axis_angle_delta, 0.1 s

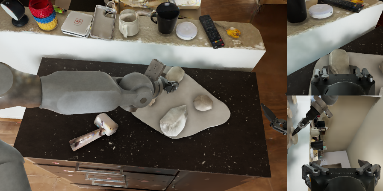R 379 -351 232, 77 60 24, -16 -18 97, 101. L 561 -97 53, 54 -45 -71, -64 -76 0, 56. Camera 81 24 862, 45 -1 -89, -3 -100 0

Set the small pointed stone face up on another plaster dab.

right position: 0.0 0.0 0.0; gripper: 10.2
left position: 0.0 0.0 0.0; gripper: 7.5
